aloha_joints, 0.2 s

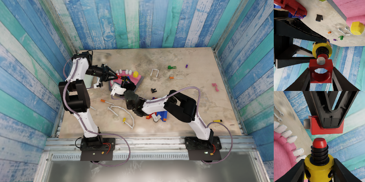R joints 66 128 74 51 52 -58, 351 146 157, 97 24 -3, 15 -48 86, 36. L joints 6 107 90 -77 60 -105, 355 198 191, 7 -86 -51, 92 25 -30, 28. Camera -176 59 924, 50 1 -86, -1 -100 -2
[0.109, 1.873, 1.572, -1.337, 1.043, -1.836, 0.31, 1.151, 2.228, 1.295, 0.894, 0.900, -1.013, 0.39]

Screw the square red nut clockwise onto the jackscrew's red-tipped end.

[0.099, 1.875, 1.549, -1.295, 1.050, -1.856, 0.19, 1.151, 2.228, 1.295, 0.893, 0.900, -1.013, 0.00]
